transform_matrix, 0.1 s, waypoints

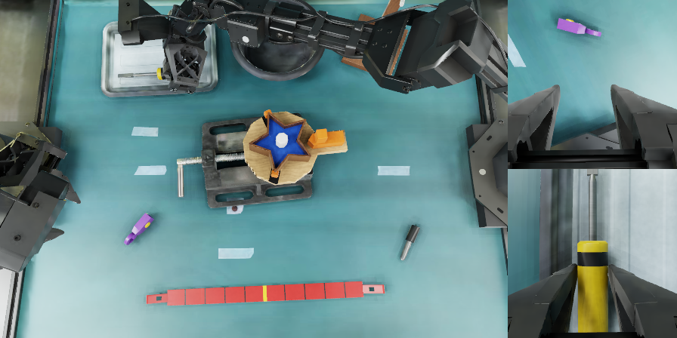R 210 176 23, -3 49 -87, 100 7 0, 22. L -87 266 182, -11 -23 -97, -92 39 1, 40. Camera -139 0 674, 23 2 -97, 0 -100 -2
right matrix: -0.058 0.998 -0.035 0.210 0.870 0.067 0.489 0.176 0.490 -0.002 -0.871 0.023; gripper: 0.022
left matrix: -0.379 -0.920 -0.106 -0.087 -0.889 0.393 -0.234 0.266 0.257 0.005 -0.967 0.182; gripper: 0.040

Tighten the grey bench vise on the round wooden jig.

right matrix: -0.054 0.998 -0.036 0.211 0.867 0.064 0.494 0.175 0.496 -0.005 -0.869 0.023; gripper: 0.000
left matrix: -0.376 -0.921 -0.105 -0.087 -0.890 0.390 -0.236 0.266 0.259 0.005 -0.966 0.182
